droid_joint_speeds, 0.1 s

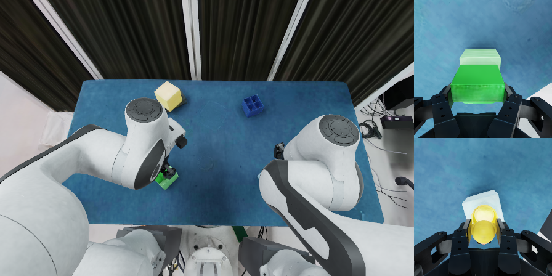R joints 4 -27 10 -171 8 144 22, 305 -185 136, 0 0 -100, -87 -49 0, 33. L joints -2 -28 -13 -171 -3 136 -19, 268 205 126, -13 10 -99, -60 -80 0, 59. Camera 121 26 826, 36 5 -93, 12 -99 -1

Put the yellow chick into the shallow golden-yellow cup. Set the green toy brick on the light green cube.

[-0.08, 0.29, -0.02, 0.03, -0.05, 0.22, -0.05, 1.00, 0.01, 0.04, -0.01, -0.01, 0.00, 0.06, 0.00, 0.77]
